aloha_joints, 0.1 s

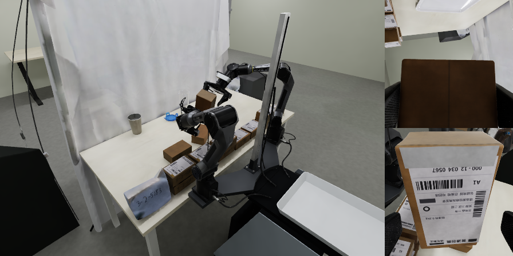R joints 26 88 -72 65 66 -107, 234 18 333, -10 89 -45, 95 22 23, 99. L joints -7 68 -29 -92 57 -46, 229 81 272, 34 -89 -31, 93 29 21, 84. Camera -414 759 815, 60 -57 -56, -69 -73 0
[-0.121, 1.194, -0.512, -1.611, 0.990, -0.800, 0.84, 0.445, 1.530, -1.255, 1.130, 1.158, -1.861, 0.99]

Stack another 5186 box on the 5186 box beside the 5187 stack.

[-0.121, 1.194, -0.512, -1.611, 0.990, -0.800, 0.69, 0.517, 1.601, -1.284, 1.169, 1.124, -1.881, 1.00]
